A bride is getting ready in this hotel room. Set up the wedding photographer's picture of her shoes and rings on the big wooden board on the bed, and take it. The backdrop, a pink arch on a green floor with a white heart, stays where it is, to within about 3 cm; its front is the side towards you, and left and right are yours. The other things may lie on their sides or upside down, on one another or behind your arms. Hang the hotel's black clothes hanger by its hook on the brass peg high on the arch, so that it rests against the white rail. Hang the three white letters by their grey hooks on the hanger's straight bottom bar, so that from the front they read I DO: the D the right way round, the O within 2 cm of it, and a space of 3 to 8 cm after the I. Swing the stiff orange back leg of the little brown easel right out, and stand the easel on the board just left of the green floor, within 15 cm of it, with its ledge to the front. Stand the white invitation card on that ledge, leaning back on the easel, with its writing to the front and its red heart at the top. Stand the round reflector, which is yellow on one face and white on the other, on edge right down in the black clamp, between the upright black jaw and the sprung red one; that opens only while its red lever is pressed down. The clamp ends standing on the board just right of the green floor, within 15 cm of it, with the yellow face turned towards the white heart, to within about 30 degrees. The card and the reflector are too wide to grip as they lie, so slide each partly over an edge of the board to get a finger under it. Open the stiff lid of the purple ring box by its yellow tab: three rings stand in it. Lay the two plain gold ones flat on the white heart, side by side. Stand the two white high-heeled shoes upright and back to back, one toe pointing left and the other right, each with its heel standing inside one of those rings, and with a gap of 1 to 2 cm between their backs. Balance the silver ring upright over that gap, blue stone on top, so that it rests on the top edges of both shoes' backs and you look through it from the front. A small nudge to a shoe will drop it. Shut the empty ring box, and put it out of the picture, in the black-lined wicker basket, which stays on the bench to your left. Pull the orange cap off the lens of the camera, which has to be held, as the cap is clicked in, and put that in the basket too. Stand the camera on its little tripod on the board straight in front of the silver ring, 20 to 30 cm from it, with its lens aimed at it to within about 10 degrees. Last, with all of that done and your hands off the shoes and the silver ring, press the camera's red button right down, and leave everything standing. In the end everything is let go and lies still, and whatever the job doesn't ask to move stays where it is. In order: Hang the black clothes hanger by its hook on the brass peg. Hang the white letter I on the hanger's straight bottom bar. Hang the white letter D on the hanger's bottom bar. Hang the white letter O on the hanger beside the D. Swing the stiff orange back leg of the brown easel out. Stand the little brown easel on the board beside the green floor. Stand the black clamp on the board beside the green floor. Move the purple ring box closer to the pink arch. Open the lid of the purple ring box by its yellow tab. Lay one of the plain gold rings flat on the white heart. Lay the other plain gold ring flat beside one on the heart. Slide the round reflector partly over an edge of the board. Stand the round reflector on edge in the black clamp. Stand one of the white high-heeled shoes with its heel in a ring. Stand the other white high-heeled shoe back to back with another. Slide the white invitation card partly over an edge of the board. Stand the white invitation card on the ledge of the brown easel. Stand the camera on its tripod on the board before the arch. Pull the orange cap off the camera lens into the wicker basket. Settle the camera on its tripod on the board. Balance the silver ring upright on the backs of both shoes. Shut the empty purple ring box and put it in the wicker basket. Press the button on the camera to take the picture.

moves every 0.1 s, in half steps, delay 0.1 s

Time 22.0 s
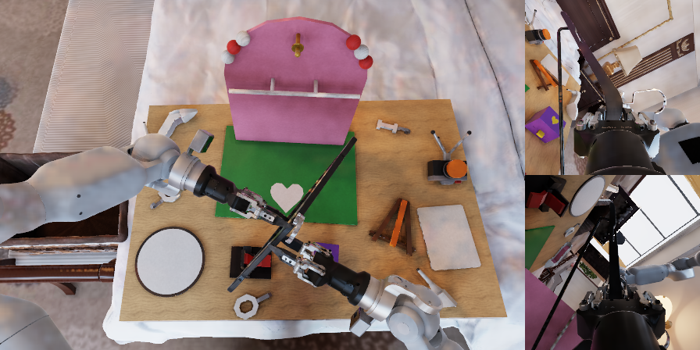C566 R497685294414491550469432433044e606699177 L506675299589510456488411456037e393612277

R496502502498500499468
R500502500498500499468
R500498500500500500477
R500496497500500500485
R500496497500500500485
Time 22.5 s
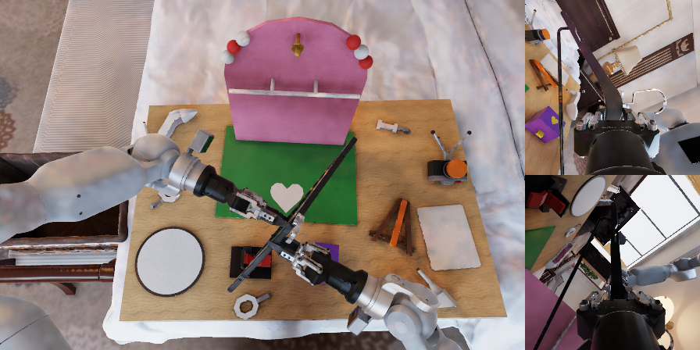C566 R496686294414492550468432434027e605700178 L506675299589510456488411456037e393612277

R500498497500500500485
hold
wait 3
L499502502500500500516
L499502502500500500516
L500502500500500500512
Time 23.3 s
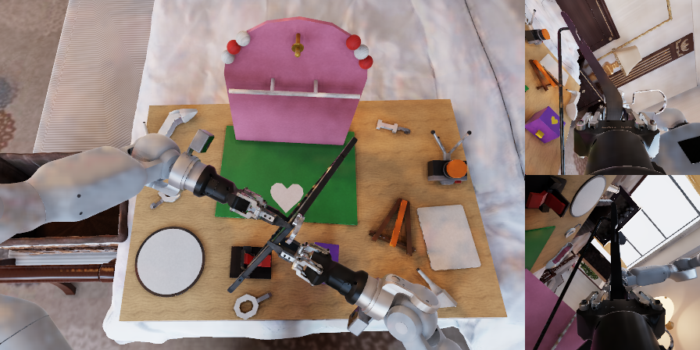C566 R496685294414492550468432434027e605700178 L506675300589510456488411456044e393612277

R500502503
R500502503
R500502503
hold
L490498503
L481496508
L465496521
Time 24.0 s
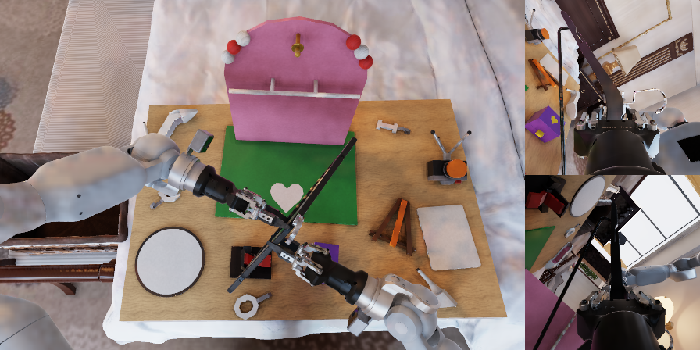C566 R496685294414492550468432434027e605700178 L505675299589509455487411456051e393612277

L453494527
L452494531
L458494528
L465496521
L472496519
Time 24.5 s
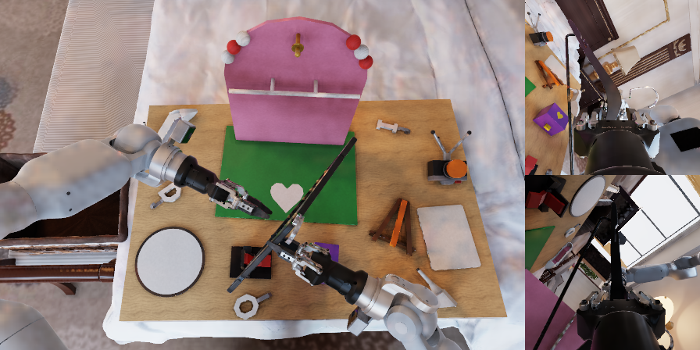C566 R496685294414492550468432434027e605700178 L495674304589509455487411456051e391613275

L483498512
L484498510
L483498509
L483498512
L484498510
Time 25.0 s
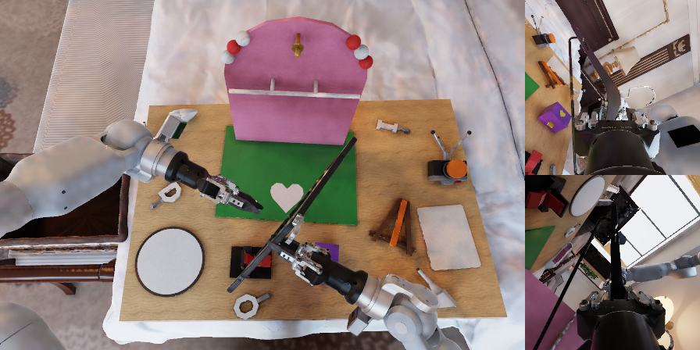C566 R496685294414492550468432434027e605700178 L491673306589509455487411456051e390613274

L484498510
L484498510
L489498507
L493500505
L496500505
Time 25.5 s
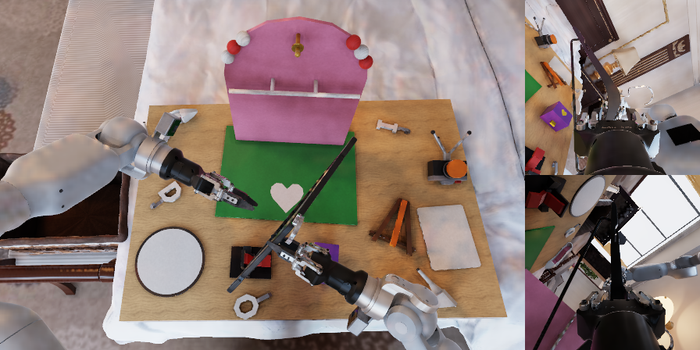C566 R496685294414492550468432434027e605700178 L489673308589509456488411456051e390613274

L498500503
hold
hold
R502488517496508502490 L473498502505496507500
R501474534492516504490 L451494504509490515500
R498460542493518505490 L435492507510486516500
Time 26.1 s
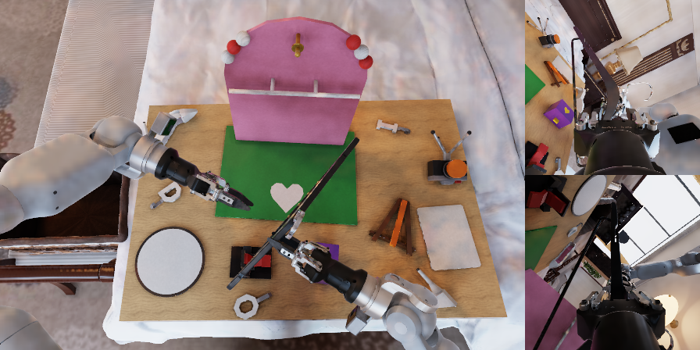C566 R497685297416493554465430438027e604701178 L485673308590514458492412454051e388611271

R497456546495520506490 L432494502510488516500
R498460542495518506490e476522524 L439498503509490515500
R498460542495518506490e478522531 L439502503510490513500e476474450
R495464547493518505490 L435508502512488514500e477472449
R494458549492518507490 L429512502510488516500
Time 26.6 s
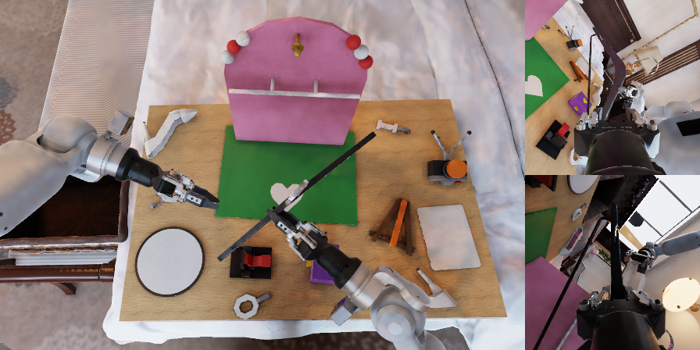C566 R497677309428495569458424450027e596708184 L468673309590530469510416446051e378606257

R496470528496512505490 L459506500505494509500
R496472530499512504490 L459510503505492509500
R500476548495518503490 L443520504509490515500e493474464
R496466556492520507490 L432522505510488513500e495468461
R495474532496510505490 L460512502505494509500
